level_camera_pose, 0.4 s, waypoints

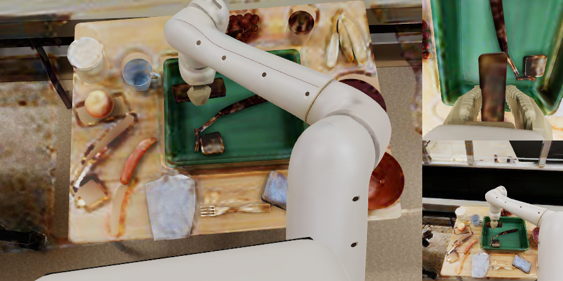R -28 1137 495, 0 100 0, 17 0 -99, 40. Camera 1250, 0 95 31, 100 0 0
R493784374500600500517500401040

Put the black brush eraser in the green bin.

R497794379501600500512500401000
